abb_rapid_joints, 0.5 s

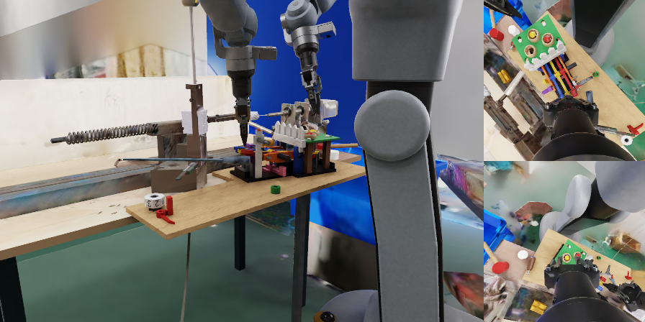R joints -114 -44 55 124 -10 33 -27, 230 -147 185, -28 29 -91, 2 95 30, 38. L joints -22 -53 77 -109 8 9 65, 362 56 112, 0 -11 -99, -42 90 -10, 0. Camera -71 926 307, 44 -86 -25, -89 -45 0
T_ROB_R: MoveAbsJ [-114.3,-43.9,54.8,123.7,-9.7,33.5,-27.4], vmax, fine, tool0;
T_ROB_R: g_MoveTo 38.5;
T_ROB_L: MoveAbsJ [-22.4,-53.1,77.0,-108.6,8.4,9.2,65.1], vmax, fine, tool0;
T_ROB_L: g_MoveTo 0.0;

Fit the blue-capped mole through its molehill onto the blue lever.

T_ROB_R: MoveAbsJ [-110.1,-25.5,44.6,124.4,-10.8,32.0,-23.5], vmax, fine, tool0;
T_ROB_R: g_MoveTo 44.5;
